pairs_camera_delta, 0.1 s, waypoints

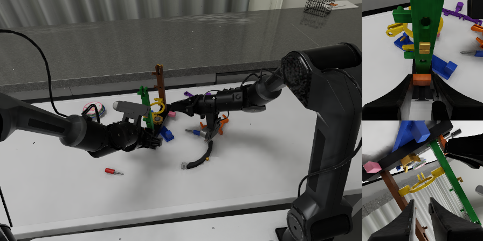R -11 -43 726, -90 0 44, -43 24 -87, 16. L -102 36 721, 26 -10 96, 95 18 -24, 25. Camera 582, -4 -72 -70

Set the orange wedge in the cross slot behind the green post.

R: rotation rx=+0.0 ry=-0.4 rz=-0.2 grip=-1 | L: position x=+0 y=+6 z=+7 rotation rx=-0.1 ry=+0.2 rz=-0.3 grip=-25
